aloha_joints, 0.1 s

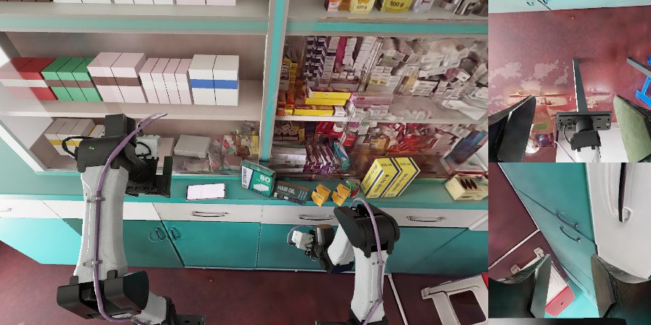R joints 11 124 25 49 11 -69, 332 -271 106, 64 -7 -76, 74 -21 64, 45. L joints 12 87 110 -88 6 11, 276 314 510, 44 -2 -90, -2 -100 1, 87. Camera -100 46 1067, 67 3 -75, 4 -100 0
[0.202, 1.511, 1.915, -1.531, 0.105, 0.189, 1.00, 0.198, 2.172, 0.433, 0.853, 0.194, -1.212, 0.52]

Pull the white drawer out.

[0.202, 1.511, 1.915, -1.531, 0.105, 0.189, 1.00, 0.202, 2.280, 0.474, 1.093, 0.181, -1.390, 0.51]
